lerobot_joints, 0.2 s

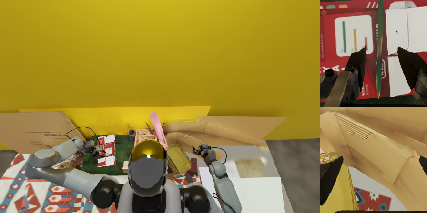R joints -100 44 55 128 47 -35 -5, 421 -324 174, 79 23 -57, 28 -96 0, 92. L joints 107 17 -28 -84 -45 -17 44, 337 460 46, 9 -41 -91, -98 -22 0, 39. Camera -101 -47 1322, 62 4 -79, 6 -100 0
{"right_j1.pos": -100.5, "right_j2.pos": 43.8, "right_j3.pos": 55.2, "right_j4.pos": 127.6, "right_j5.pos": 46.9, "right_j6.pos": -34.9, "right_j7.pos": -5.5, "right_grip.pos": 100, "left_j1.pos": 107.2, "left_j2.pos": 17.2, "left_j3.pos": -28.3, "left_j4.pos": -83.8, "left_j5.pos": -44.8, "left_j6.pos": -16.6, "left_j7.pos": 43.6, "left_grip.pos": 42}

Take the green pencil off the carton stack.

{"right_j1.pos": -100.5, "right_j2.pos": 43.8, "right_j3.pos": 55.2, "right_j4.pos": 127.6, "right_j5.pos": 46.9, "right_j6.pos": -34.9, "right_j7.pos": -5.5, "right_grip.pos": 100, "left_j1.pos": 109.9, "left_j2.pos": 17.7, "left_j3.pos": -30.0, "left_j4.pos": -83.4, "left_j5.pos": -45.1, "left_j6.pos": -17.0, "left_j7.pos": 42.7, "left_grip.pos": 16}
